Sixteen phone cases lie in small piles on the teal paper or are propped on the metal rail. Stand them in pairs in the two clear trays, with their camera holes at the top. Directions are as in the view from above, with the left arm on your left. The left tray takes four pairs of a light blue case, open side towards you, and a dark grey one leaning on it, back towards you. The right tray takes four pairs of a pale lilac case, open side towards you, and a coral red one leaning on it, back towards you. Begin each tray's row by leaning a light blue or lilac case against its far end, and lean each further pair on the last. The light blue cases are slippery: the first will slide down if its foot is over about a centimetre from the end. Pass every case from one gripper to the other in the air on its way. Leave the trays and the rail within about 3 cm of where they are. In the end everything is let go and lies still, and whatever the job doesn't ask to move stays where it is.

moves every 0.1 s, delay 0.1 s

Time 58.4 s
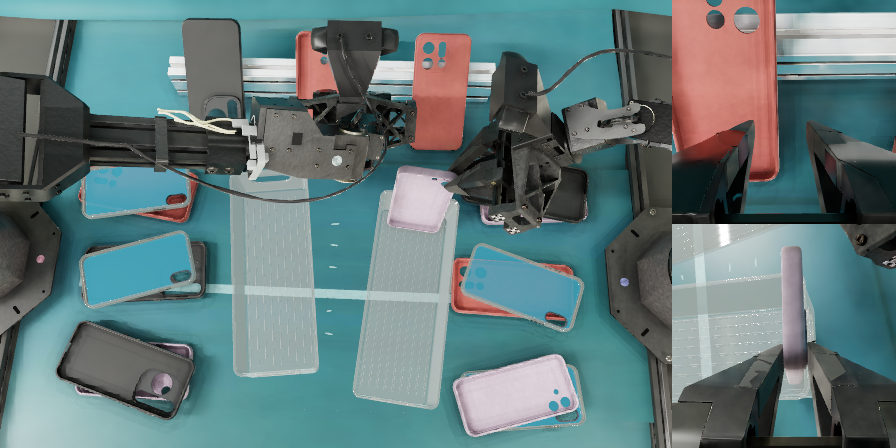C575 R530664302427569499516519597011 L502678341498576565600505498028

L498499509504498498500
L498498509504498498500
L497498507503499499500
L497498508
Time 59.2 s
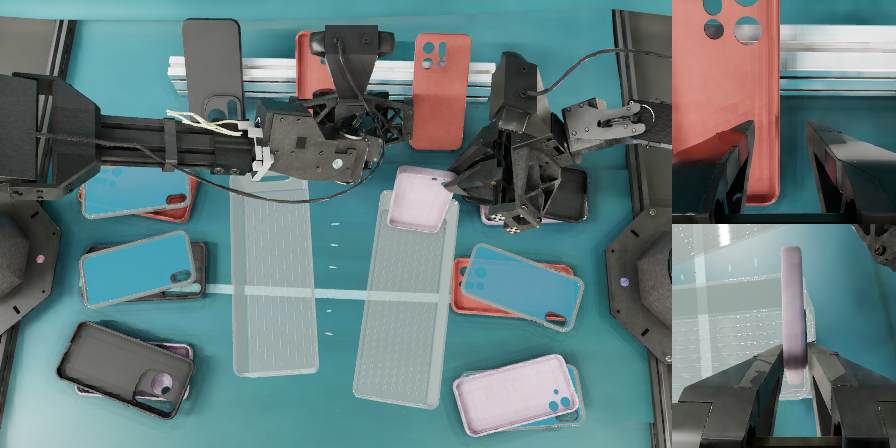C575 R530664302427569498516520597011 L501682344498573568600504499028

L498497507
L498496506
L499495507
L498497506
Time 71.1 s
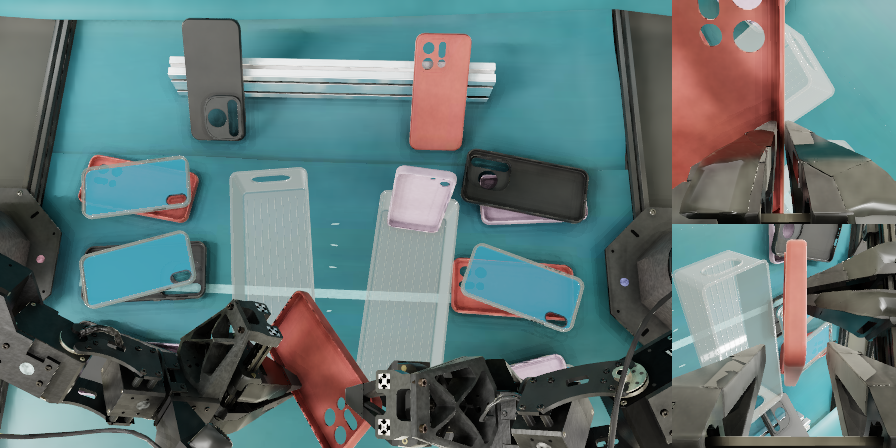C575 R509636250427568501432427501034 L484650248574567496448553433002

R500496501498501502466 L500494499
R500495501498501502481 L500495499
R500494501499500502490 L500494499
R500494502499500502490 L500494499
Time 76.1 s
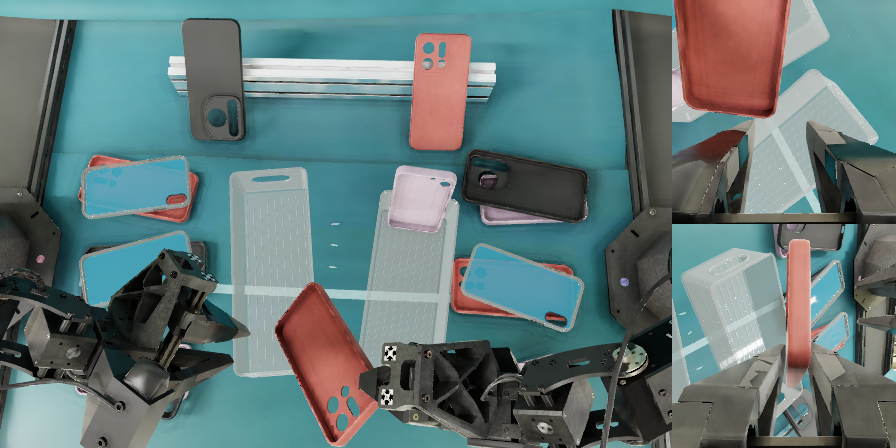C575 R510638253427569501432428514011 L470644258568573500452544424028

R508495515487510502490 L479525538497488513500
R508495515488510502490 L480524537497488512500
R508495516488511501490 L479524537497488512500
R508497516487511501490 L478524537496488512500
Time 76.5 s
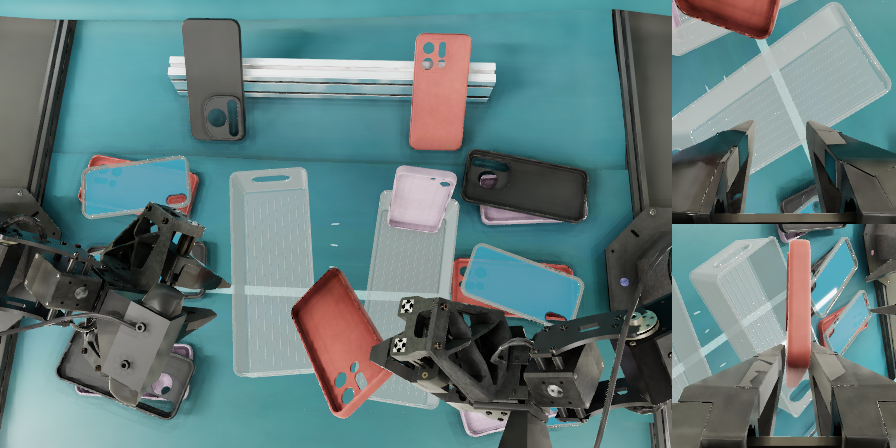C575 R513638257427568501435431532011 L464649270558581505459535416028

R508497515488510501490 L479524535496489512500
R508496515488510502490 L478525536496488513500
R508497515487511502490 L477526536496488513500
R507496515487511502490 L478524534496488513500
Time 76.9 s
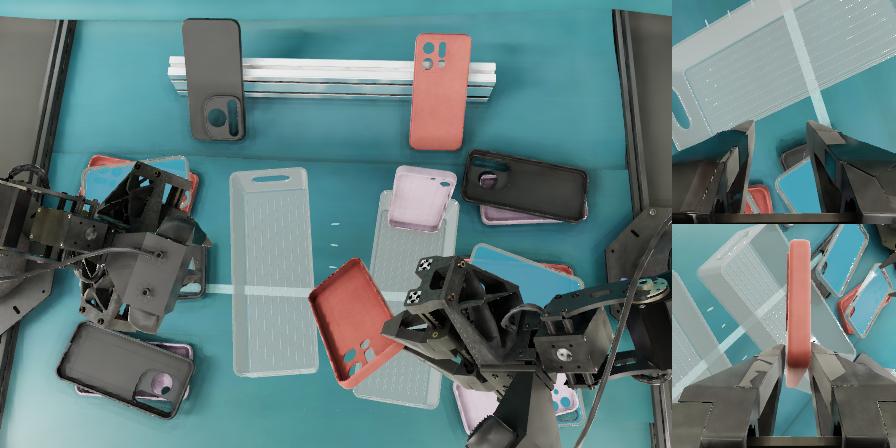C575 R515639261427569501441436549011 L458653281548588508466526410028

R507497515488511501490 L477524534496488513500
R507497516488511501490 L477525535496489513500
R507498515488510501490 L477524534496489512500
R507498515487510501490 L476525533495488513500
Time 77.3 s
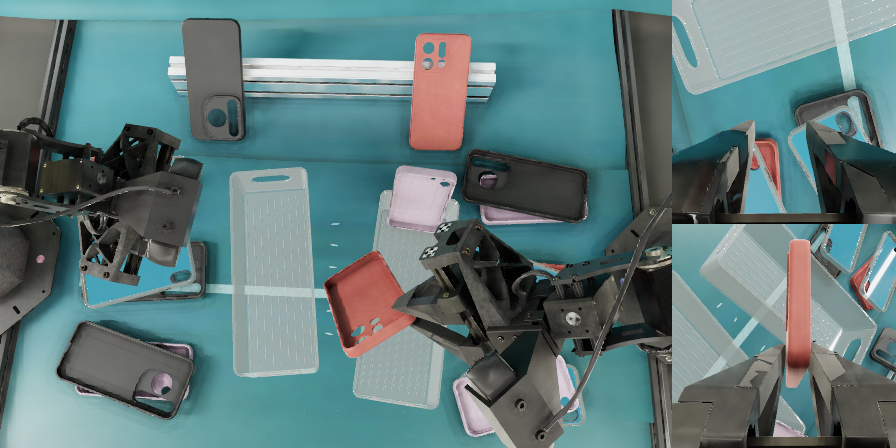C575 R518639265428569502449444565011 L452658293536593509476519405028

R507497515487511502490 L476525533495488513500
R507498514488511501490 L476527532495488514500
R508498514488511501490 L476526532495488514500
R508499515487511501490 L474527533494489514500
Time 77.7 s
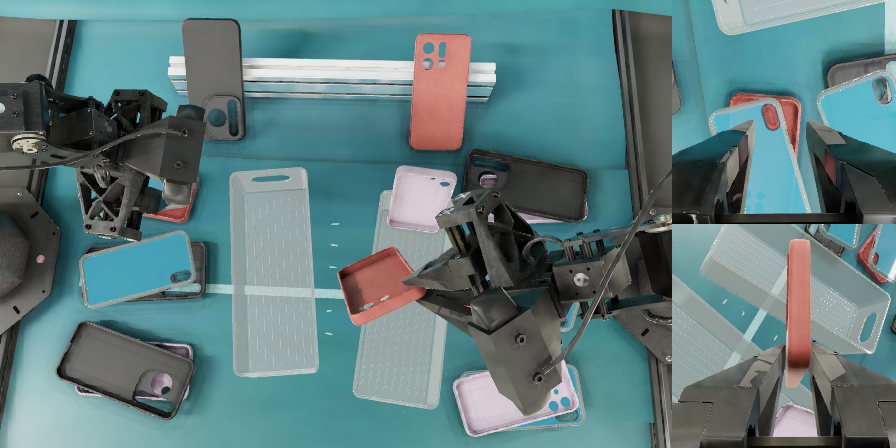C575 R520639269428569501458455579011 L446663304524596509488513402028

R507498515488510502490 L475526531494489513500
R507498516487511502490 L476525531494488513500
R507498516486512501490 L475525531494488514500
R506498514488511501490 L480520527494490511500
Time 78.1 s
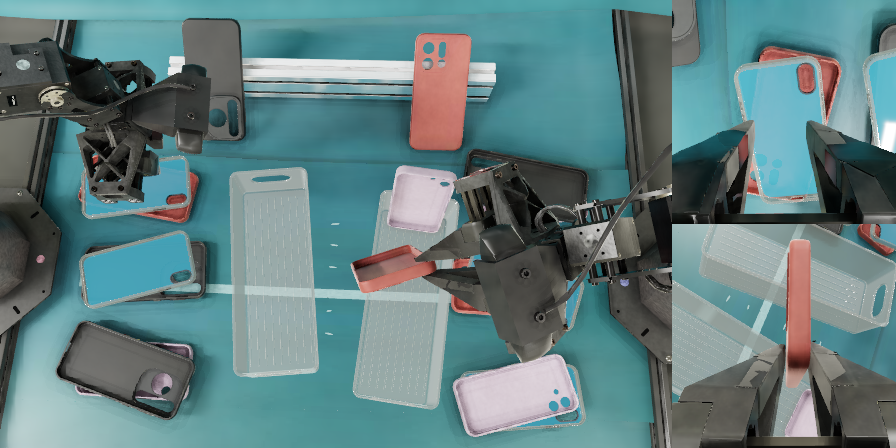C575 R522639273428569501470467589011 L439669316511599507499507400028

R507499515487512501490 L484516522495492509500
R509500518485514501490 L487514518496494508500
R510500522483516501490 L490512511497496506500
R510500523482516501490 L494509506498498504500
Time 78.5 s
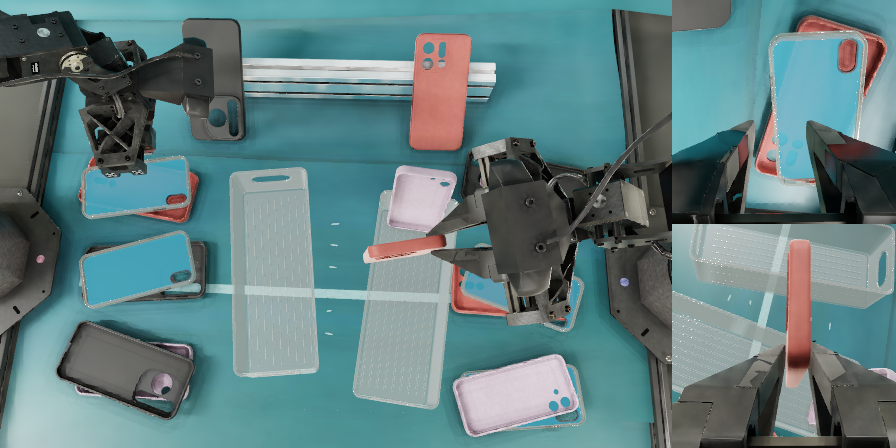C575 R524639278428569501484482597011 L435672323502600503508503400028

R510500522482516501490 L496506501498499503500
R510501521482516501490 L497506501
R510503520484515500490 L497506500498499502500
R510504520485514500490 L497506500
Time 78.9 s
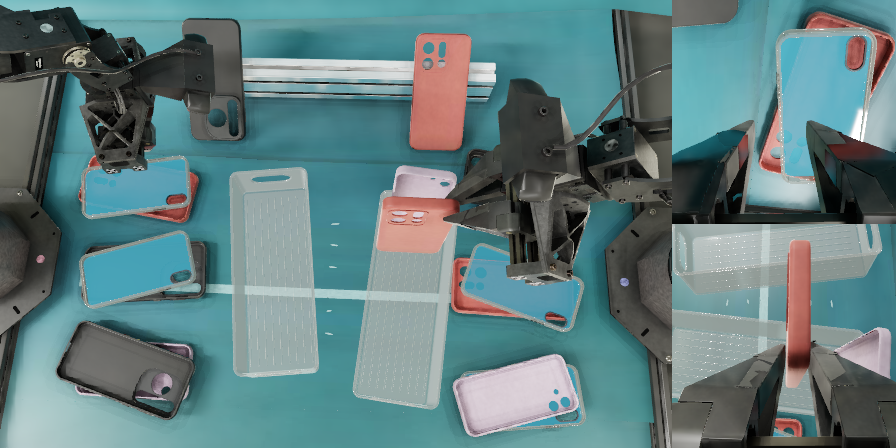C575 R526638285428569501505503600011 L435673324501600503509503400028

R508511516488510501490 L497506500
R505516514492507501490 L496506501
R502523510496504501490 L496506501
R501526508 L496506500
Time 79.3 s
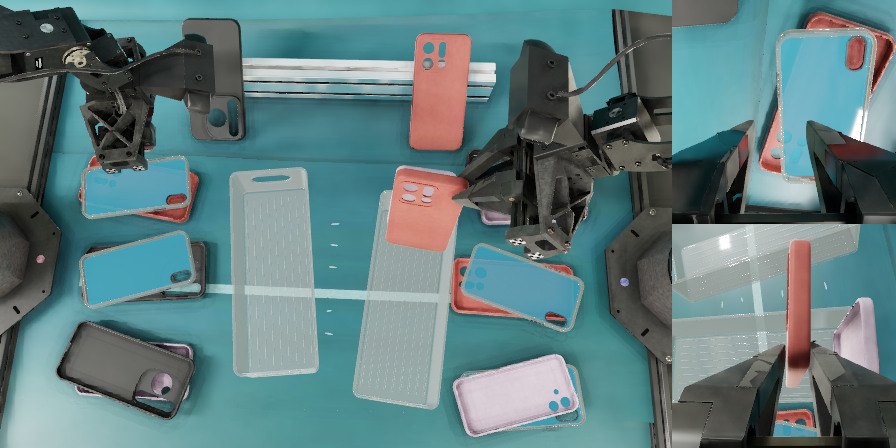C575 R528642290428570501517516597011 L435673324501600503509503400028

R500520506 L496506500
R500517506 L496506500498499502500
R500516505 L496506501
R500515505 L496506500
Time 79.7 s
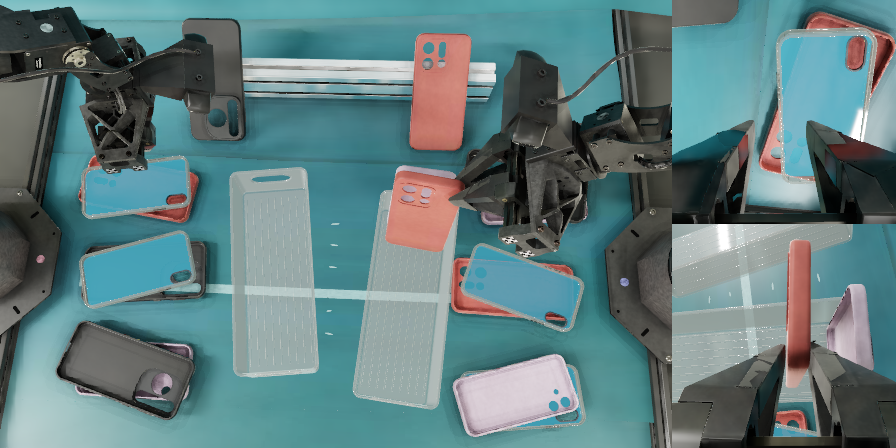C575 R529649292428569501517517597011 L435673324501600503509503400028

R499512504 L496506500
R500510503 L496506500
R500507502 L496506500498499502500
R500507503 L497506500
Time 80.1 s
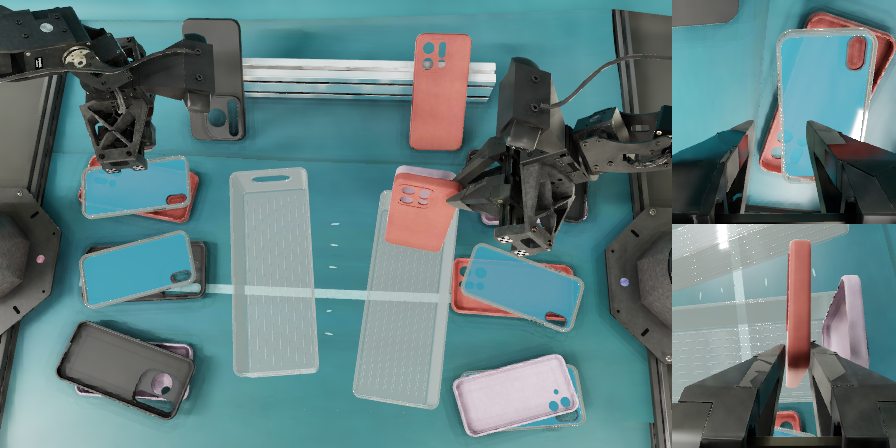C575 R529653293428569500517517597011 L435673324501600503509503400028

R499508503 L496506500498499502500
R500509504 L497506500
R500507503 L496506500498499502500
R500504502 L496506501
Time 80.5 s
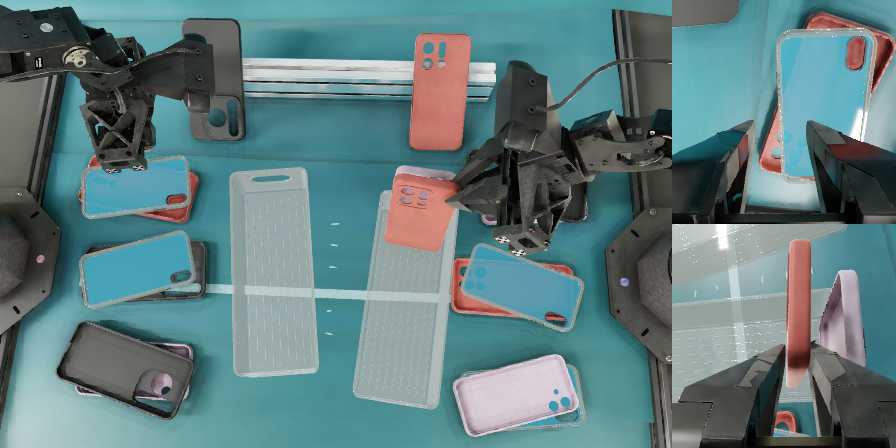C575 R529655294428569500517517597011 L435673324501600503509503400028

R499502501 L496506501499499503500
L496507500498499502500
L497506500
L497506500
L496507500498499503500
L497506500
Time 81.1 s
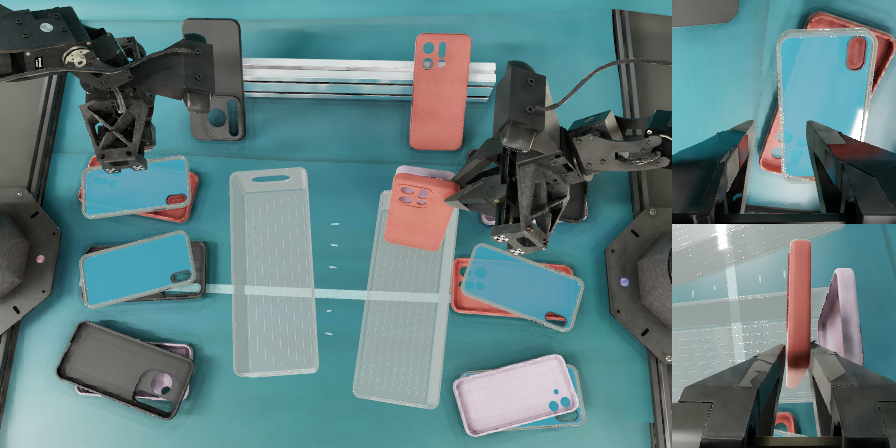C575 R529656294428569501518518597011 L435673324501600503509503400028

L496506500
L496506500
L497506500
L497506500
L497506500
L497506500
L497506500
L496506500
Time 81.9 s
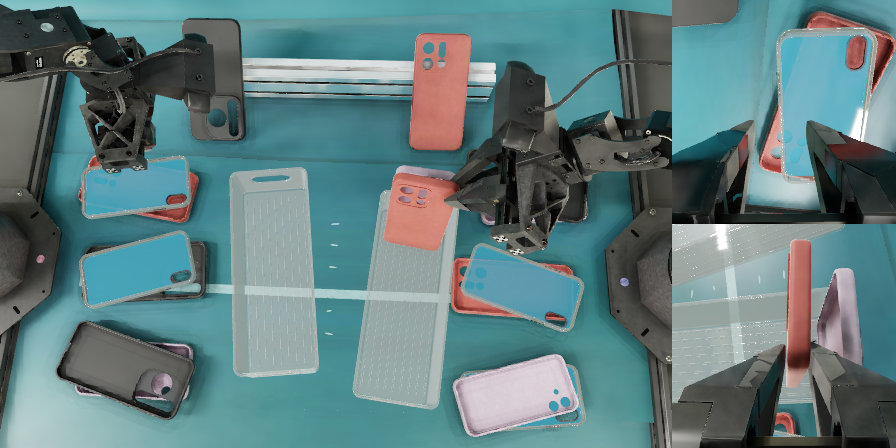C575 R529656295428569501518517597011 L434673324500600503509503400028

L496505500
L497503500
L498503500
L498503500
L498503500
L498503500
L499502500
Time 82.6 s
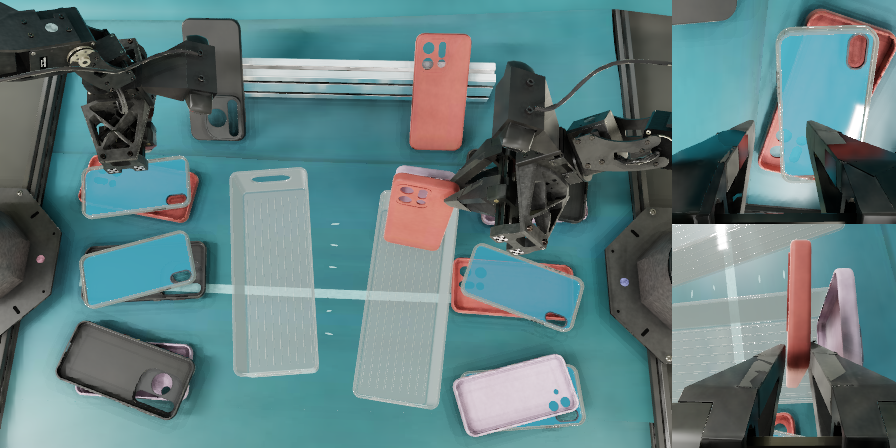C575 R529656295428569501518518597011 L434674324499600502509502400028

L498502500
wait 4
R502502503
R503503504501499501490
R504505506
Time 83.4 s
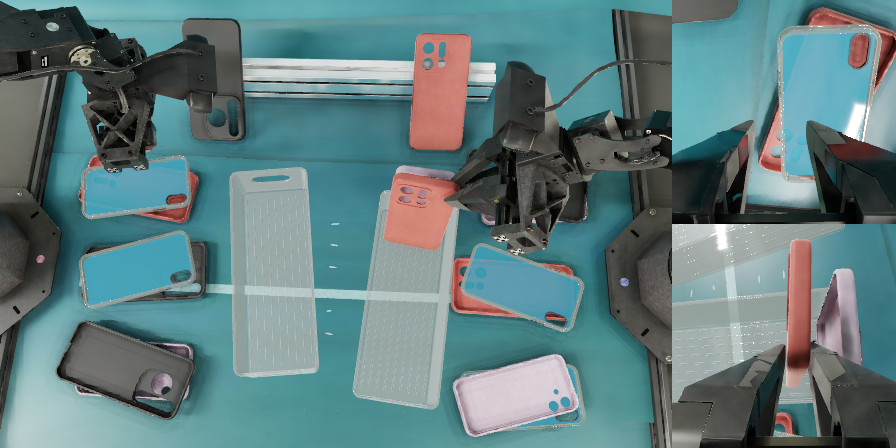C575 R529656295427569501517517597011 L434674324499600502509502400028

R503503504500500502490
R502502505
R502504506
R501503505
